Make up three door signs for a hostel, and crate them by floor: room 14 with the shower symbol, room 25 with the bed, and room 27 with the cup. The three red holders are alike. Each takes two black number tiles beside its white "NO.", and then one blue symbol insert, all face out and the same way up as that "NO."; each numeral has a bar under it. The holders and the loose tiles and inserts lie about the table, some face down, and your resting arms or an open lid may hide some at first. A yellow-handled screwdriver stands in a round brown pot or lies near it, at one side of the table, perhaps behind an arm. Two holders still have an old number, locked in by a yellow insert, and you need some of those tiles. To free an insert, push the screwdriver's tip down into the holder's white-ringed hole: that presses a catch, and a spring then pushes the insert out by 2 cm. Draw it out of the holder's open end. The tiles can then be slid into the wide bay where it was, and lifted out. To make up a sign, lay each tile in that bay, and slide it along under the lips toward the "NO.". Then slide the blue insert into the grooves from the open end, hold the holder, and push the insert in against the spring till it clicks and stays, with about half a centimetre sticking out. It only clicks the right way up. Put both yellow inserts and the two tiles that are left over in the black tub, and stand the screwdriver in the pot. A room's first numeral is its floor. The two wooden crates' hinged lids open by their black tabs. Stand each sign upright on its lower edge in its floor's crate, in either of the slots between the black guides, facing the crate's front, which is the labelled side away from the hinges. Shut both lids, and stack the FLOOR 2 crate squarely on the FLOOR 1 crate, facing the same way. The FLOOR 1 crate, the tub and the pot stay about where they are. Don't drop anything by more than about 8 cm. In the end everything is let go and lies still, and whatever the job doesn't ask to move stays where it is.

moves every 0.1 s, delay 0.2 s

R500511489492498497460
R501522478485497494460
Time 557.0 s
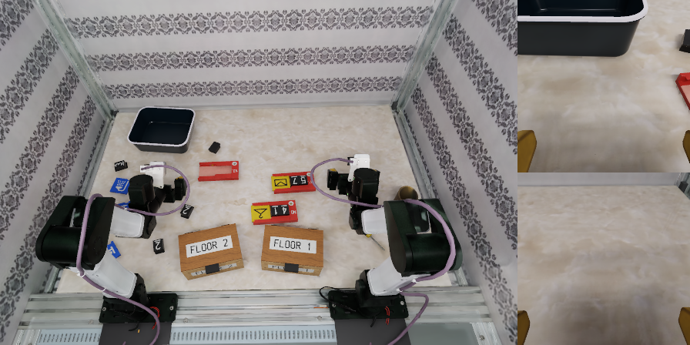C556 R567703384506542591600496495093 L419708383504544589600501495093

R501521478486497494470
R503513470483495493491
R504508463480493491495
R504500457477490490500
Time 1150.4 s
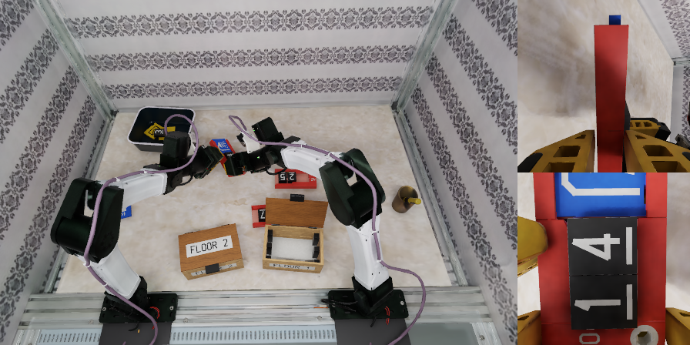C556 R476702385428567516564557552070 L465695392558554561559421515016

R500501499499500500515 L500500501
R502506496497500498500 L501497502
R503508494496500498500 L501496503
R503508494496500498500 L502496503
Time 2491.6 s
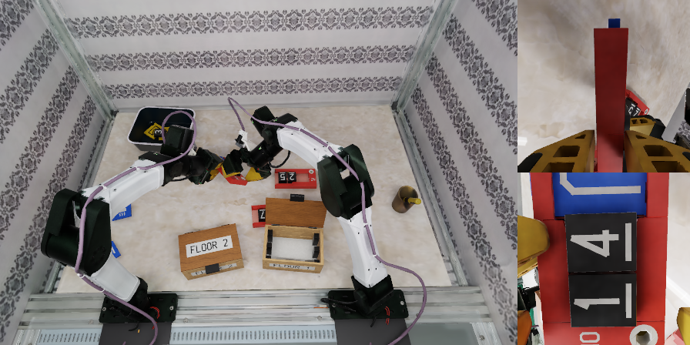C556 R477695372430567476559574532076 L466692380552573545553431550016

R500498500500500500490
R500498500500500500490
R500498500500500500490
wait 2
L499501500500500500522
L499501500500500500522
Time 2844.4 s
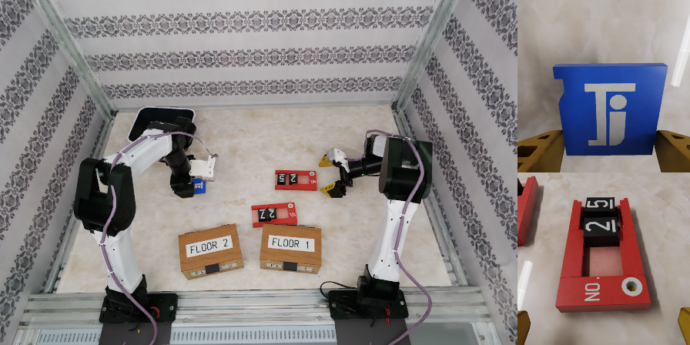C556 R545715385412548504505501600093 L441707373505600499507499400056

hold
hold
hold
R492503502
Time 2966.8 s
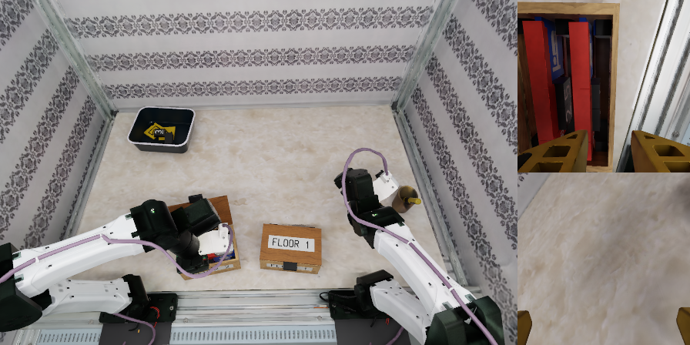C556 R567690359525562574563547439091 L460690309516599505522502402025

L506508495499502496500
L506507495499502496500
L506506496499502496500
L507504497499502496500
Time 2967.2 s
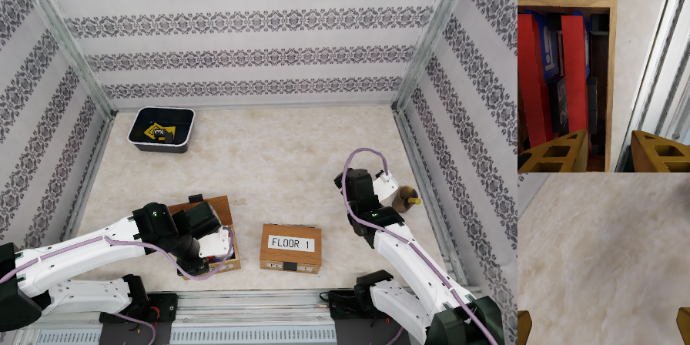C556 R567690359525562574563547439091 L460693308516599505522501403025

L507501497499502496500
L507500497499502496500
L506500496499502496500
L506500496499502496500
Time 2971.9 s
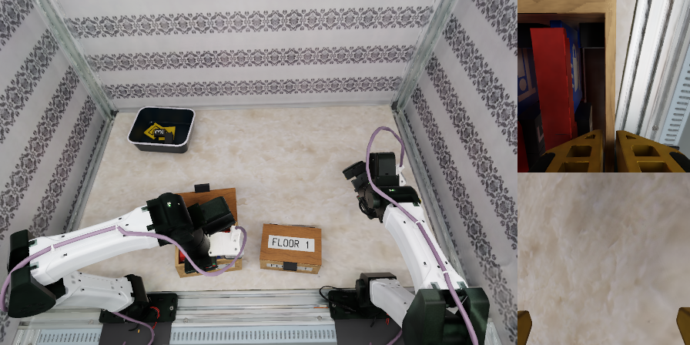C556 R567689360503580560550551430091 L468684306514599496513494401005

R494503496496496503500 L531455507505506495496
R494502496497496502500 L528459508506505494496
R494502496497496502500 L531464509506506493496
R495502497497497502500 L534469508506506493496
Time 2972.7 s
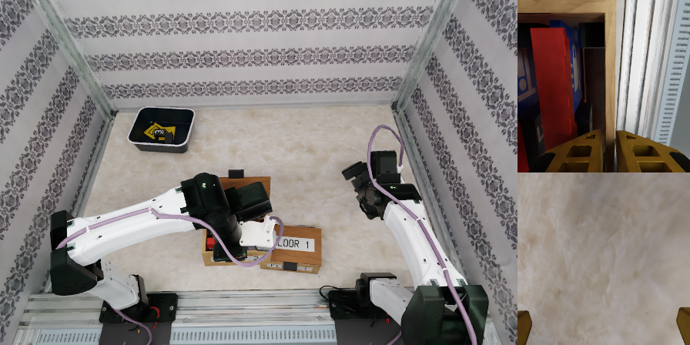C556 R566690359499582557551550429091 L488674307513599495503494400005

L546483509506507491496
L541483509506506491496
L540485508506506491496
L537485508506505490496
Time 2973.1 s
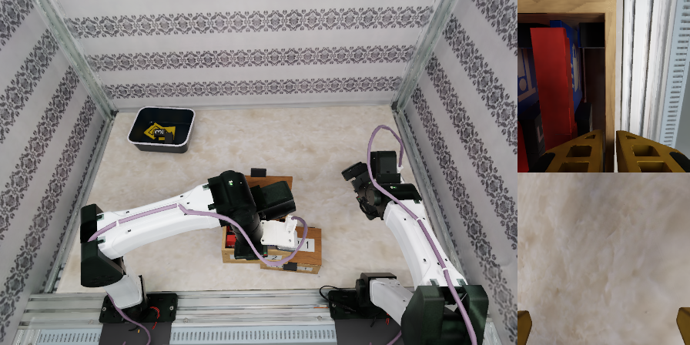C556 R566690358499582557551549429091 L498675308513599494498494400005

L536485508506505490496
L533485508506505490496
L530483508506504490496
L527480509506503490496
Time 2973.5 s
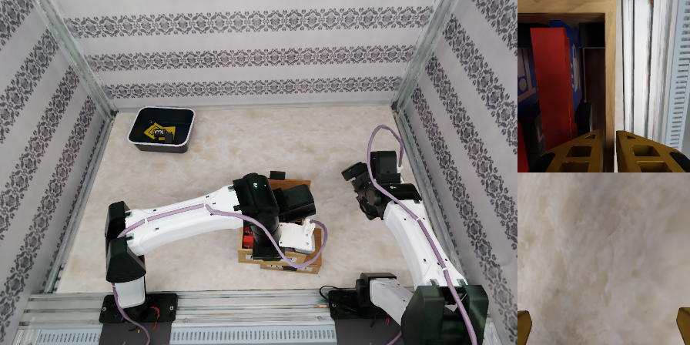C556 R566690358499582557551549429091 L506679308512599493494493400005

L524481508506503490496
L522482508506503491496
L520482507505503491496
L520483507505503492496
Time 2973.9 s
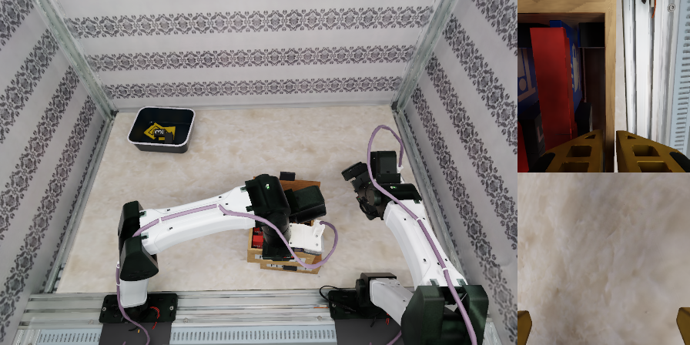C556 R566690358499582557551549429091 L510680308514599493493494400005

L519485507505503492496
L518485507505503493496
L515485506505502493496
L513485506505502493496
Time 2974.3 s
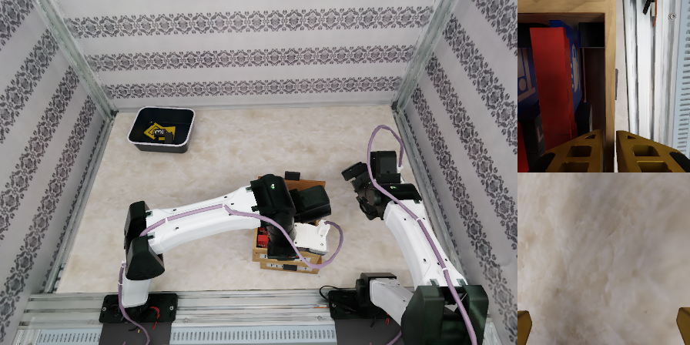C556 R566690358499582557551549429091 L513680309514599493492495400005

L510484505505502493496
L510484506505502493496
L510484505505502493496
L510484506505502493496
L510485505504502494496
L509485506504501494496
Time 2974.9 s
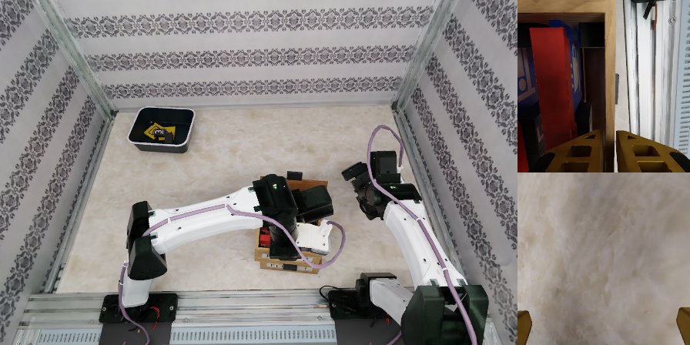C556 R566690358499582557551549429091 L514680309515599494491495401005

L506488505503500495496
L502494504502500497496
L500497504
L499497504
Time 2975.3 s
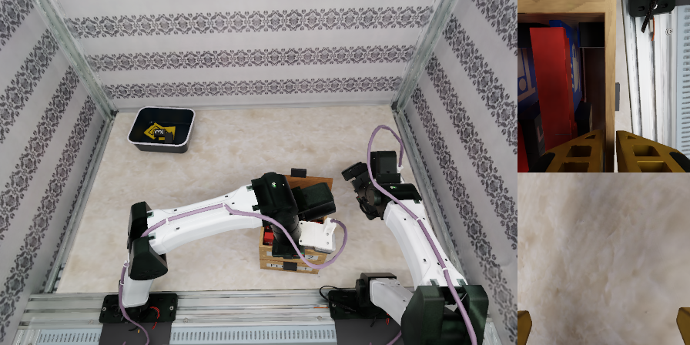C556 R566690358499582557551549429091 L517677309519598495489497401005

L499497503
L499497503
L499497503
L498497502
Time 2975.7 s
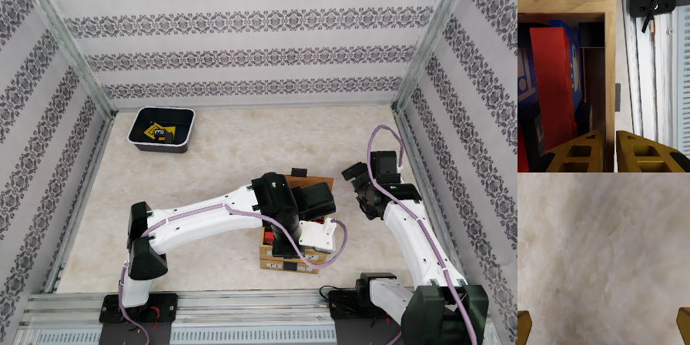C556 R566690358499582557551549429091 L517677309520598495489497401005

L498497501
L498498500
L498498500
L498498499
L498498499
L498498499
L498498500
hold
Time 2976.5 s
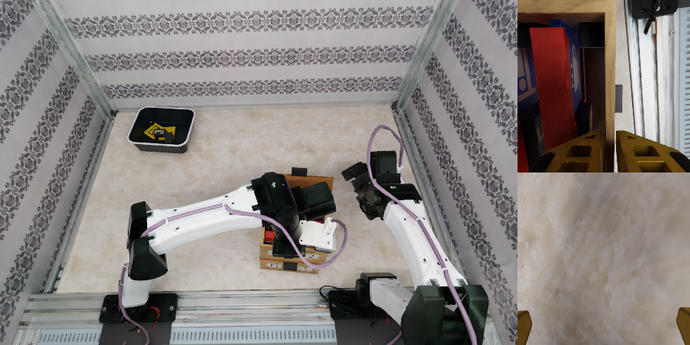C556 R566690358499582557551549429091 L517677310520598496489498401005

hold
hold
hold
hold
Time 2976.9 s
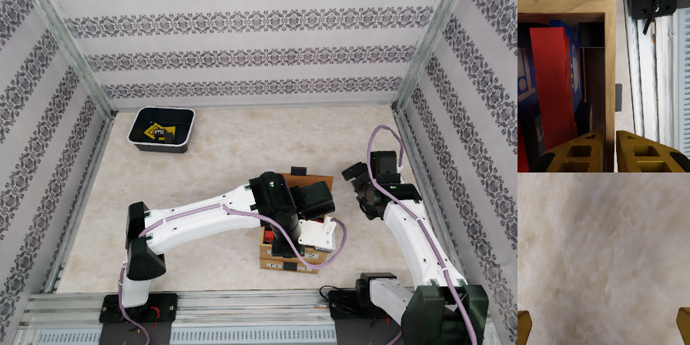C556 R566690358499582557551549429091 L517676310521598496489498401005

hold
L499505502
L498509503500499501496
L499508503
L501507504
L503505504
L503506504
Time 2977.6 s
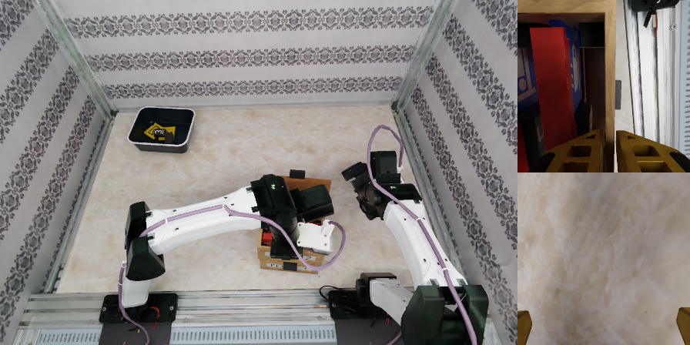C556 R566690358499582557551549429091 L516679309518598495489497401005

L501507504
L501507505
L501505505
L501504505
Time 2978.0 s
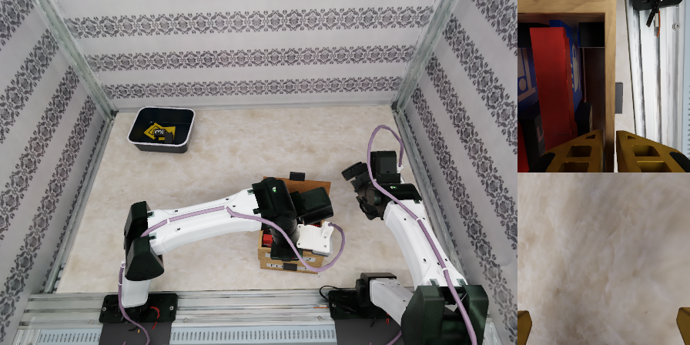C556 R566690358499582557551549429091 L516681309519598496489498401005

L502504504
L502504504
L502504504
L502504504
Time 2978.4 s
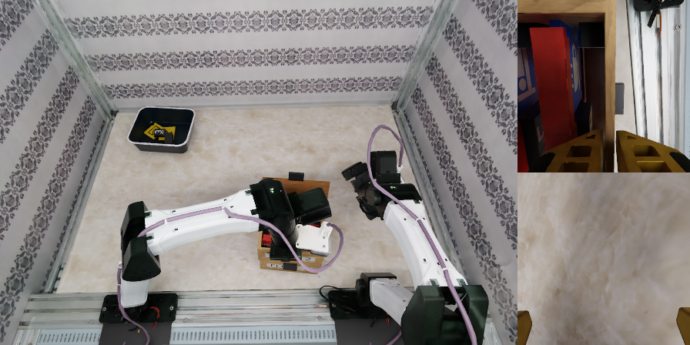C556 R566690358499582557551549429091 L516682310520598496489499401005

L502504504
L502504504
L501504503
L501503502
L501503500
L501503500
L501503499
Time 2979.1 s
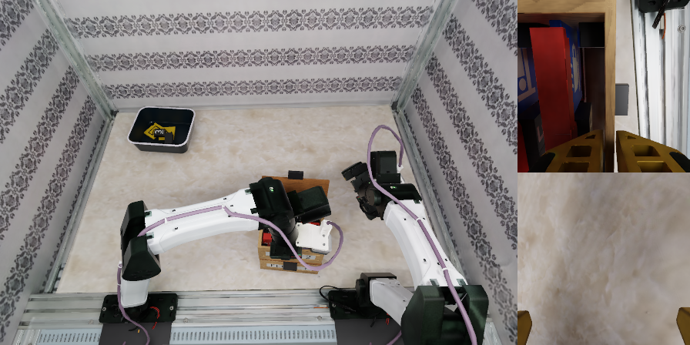C556 R566690358499582557551549429091 L516682311520598497490499401005

L501503499
L501503499
L501503499
L501503499
L501503499
L501503499
L501503499
R494496494496497502460 L501503499500500500514
R487493488492494503460 L501503499500500500509
R479482485490491505460 L493496498499500503506
R474478482487489505461 L478492494497500509500
R474482481486489505471 L472488493496500511500
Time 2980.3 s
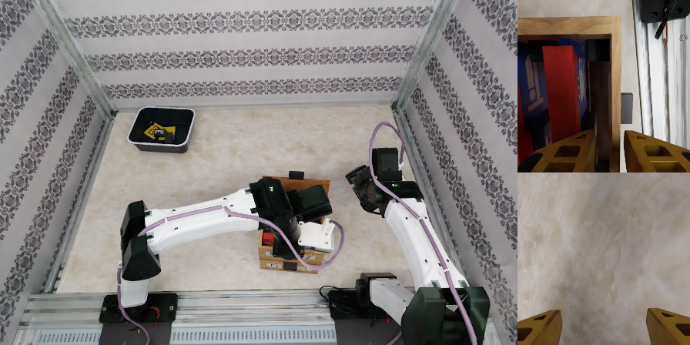C556 R564684359496581558551551431042 L519681312525597498489501401014

R471478481484488505490 L469470497497501508500
R468474480483487505500 L466456501498502506500
R466471482484487505500 L459465508499502503500
R469475482484488504500 L452480510499503503500
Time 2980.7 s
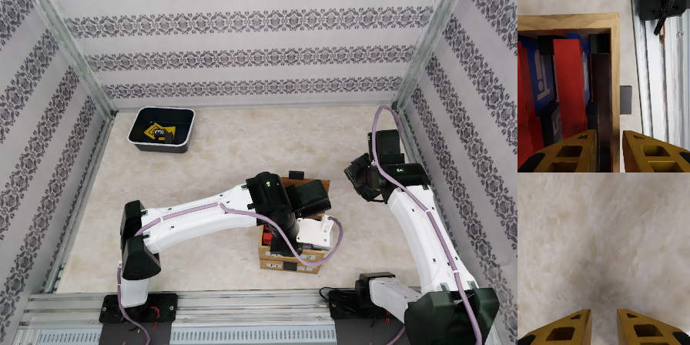C556 R555670359485583554556552436013 L516674313524597498487502401014

R472483481483490503500 L446497510498503504500
R473487481483491503500 L448508508497503506500
R473488482484491502500 L451513506496504505500
R473488483484491502500 L454514505495504504500
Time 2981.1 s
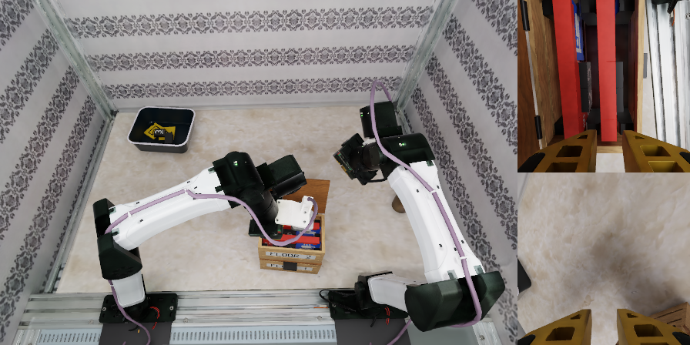C556 R547658360476584550561553440013 L505668320527596502487505401014

R480495484486494501500 L465510500495504503500
R478496487487494501500 L467508500495504502500
R474495488487493501500 L466510499495504502500
R468488493489491502500 L457513501494504504500
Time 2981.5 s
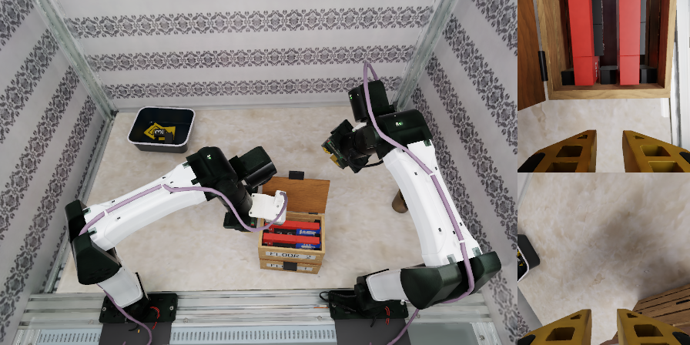C556 R538649359470585544564552444013 L492671325524597503486506401014

R474494494489493502500 L464510499494503503500
R475505495490493501500 L465509498494504503500
R472513496491493501500 L464511498493504502500
R465515500492491502500 L457513500493504503500
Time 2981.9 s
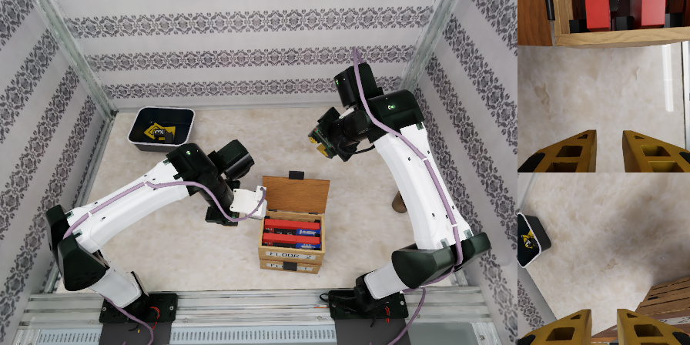C556 R529641361462583540566555448013 L480674331524597504485507401014

R472513502494493502500 L466510496493504502500
R484519504495496501500 L468509495493505502500
R494526503496498500500 L467510496492505501500
R498535502496498499500 L460513498492504502500
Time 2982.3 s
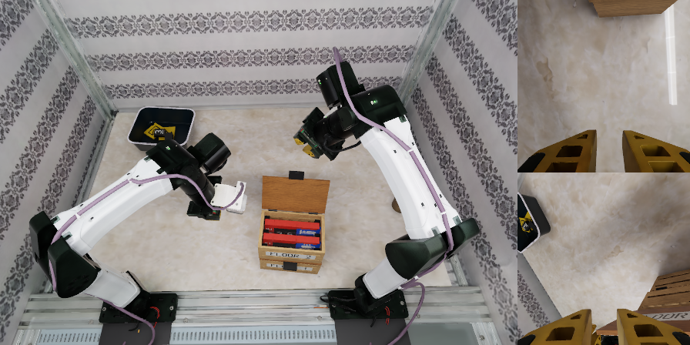C556 R521643361458584535569554452013 L469676335522597504484508402014

R499530499496499499500 L468511494492503502500
R501522496498499499500 L470510493492505501500
R501516493499499500500 L469510494492505500500
R504520490497499499500 L461512497492504500500
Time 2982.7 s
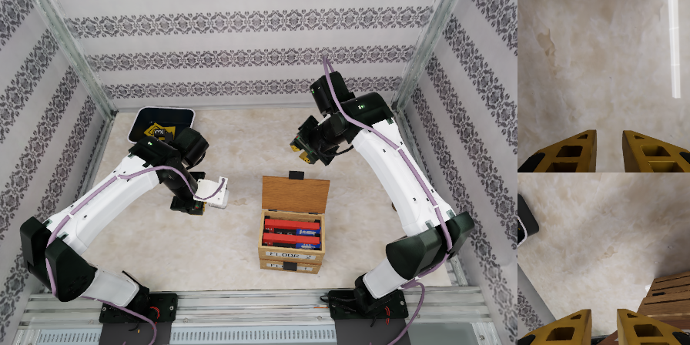C556 R520652363459586531569551450013 L458679340521598504483508402014

R503518491497499499500 L471510493492503500500
R502514494497499499500 L473510492492504500500
R501510495 L472510494492504499500
R501508494 L465512496491503499500
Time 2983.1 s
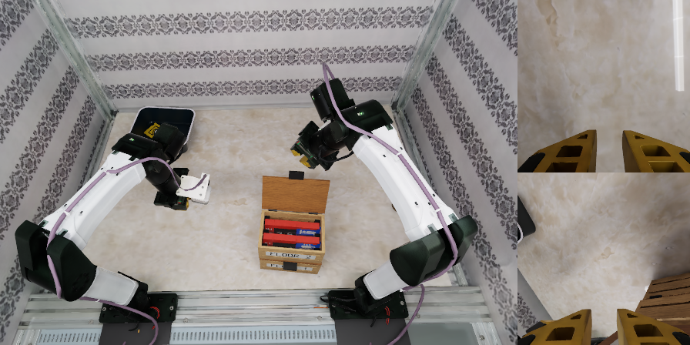C556 R521655361459586531569551449013 L447681345520598505484508402014

R501508493497499499500 L474511493491503499500
R502509493497499499500 L477513492490504498500
R502507494497499499500 L475515494489504498500
R501505495 L468518497488502498500
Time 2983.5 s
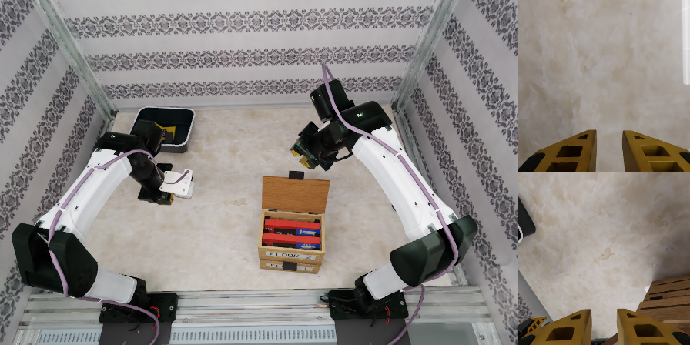C556 R521656361459586531570551449013 L436682350519598508483511402014

R501502497 L477517494488502498500
R499501490 L480515494488501497500
R498501483 L478513496489500496500
R497500479 L473514499488497496500
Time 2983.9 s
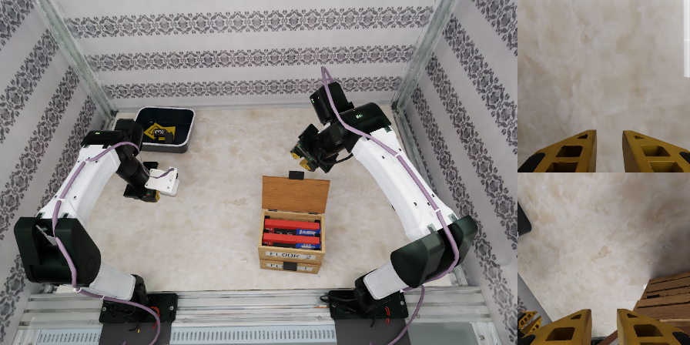C556 R521657360459586530570550449013 L425685354518598507484510402014

R496499469 L475511501489496496500
R496499463 L482507501491497496500
R496501456 L494503496492499495500
R497501455498503498500 L502501491492500495500
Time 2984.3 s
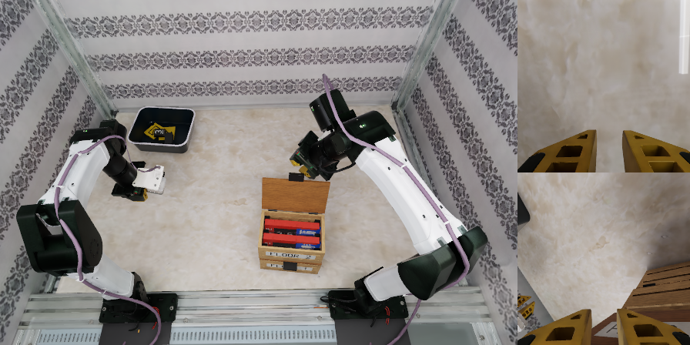C556 R520656353457586529571552452013 L414690357517598504489506401014

R500504457497504497500 L508501489491500495500
R502507458497505496500 L509501488491500495500
R503513459497506496500 L509501488491499495500
R503517459497507495500 L509501488491499495500
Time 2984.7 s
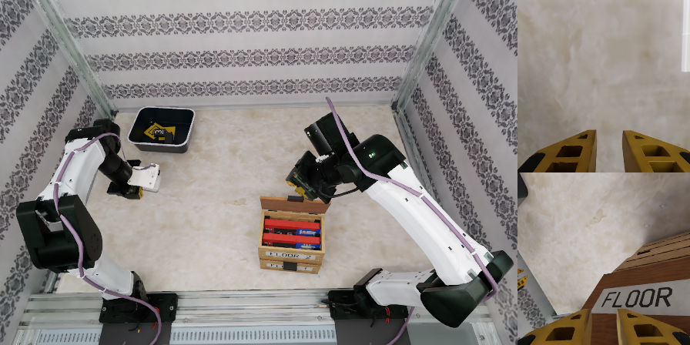C556 R516654336454584528571554455013 L411690358517598505489507401014

R504524464497508495500 L509501487491499495500
R504528469498509495500 L508500486491499496500
R504533477499510496500 L506500486492499497500
R502531486501509498500 L504499488494499498500
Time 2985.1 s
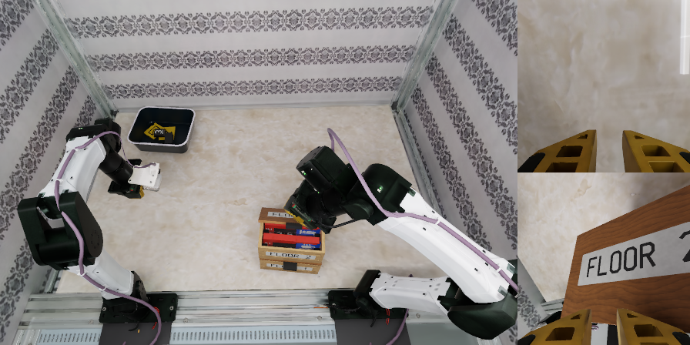C556 R515660320455586524574551455013 L412690358520598502489504401014

R500521497503509499500 L502500491496499499500
R498517503504509500500 L501500495
R496514506505508500500
R497512507504507500500
